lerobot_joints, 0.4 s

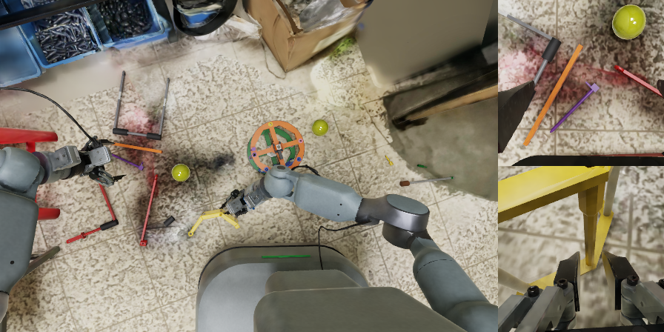R joints -32 82 -58 61 1 1 -44, 172 207 37, -37 61 -70, 85 52 1, 21. L joints 39 -6 25 -72 -28 -9 59, 353 516 232, 15 -40 -91, -94 -34 0, 100. Camera 293 200 1105, 5 -9 -100, -1 -100 9
{"right_j1.pos": -32.4, "right_j2.pos": 82.3, "right_j3.pos": -58.5, "right_j4.pos": 61.1, "right_j5.pos": 1.3, "right_j6.pos": 0.7, "right_j7.pos": -43.6, "right_grip.pos": 21, "left_j1.pos": 38.8, "left_j2.pos": -6.4, "left_j3.pos": 25.0, "left_j4.pos": -72.1, "left_j5.pos": -27.7, "left_j6.pos": -8.6, "left_j7.pos": 58.7, "left_grip.pos": 99}

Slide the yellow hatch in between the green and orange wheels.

{"right_j1.pos": -33.1, "right_j2.pos": 83.9, "right_j3.pos": -58.9, "right_j4.pos": 58.6, "right_j5.pos": 0.9, "right_j6.pos": 1.5, "right_j7.pos": -42.9, "right_grip.pos": 17, "left_j1.pos": 38.8, "left_j2.pos": -6.4, "left_j3.pos": 25.0, "left_j4.pos": -72.1, "left_j5.pos": -27.7, "left_j6.pos": -8.6, "left_j7.pos": 58.7, "left_grip.pos": 99}
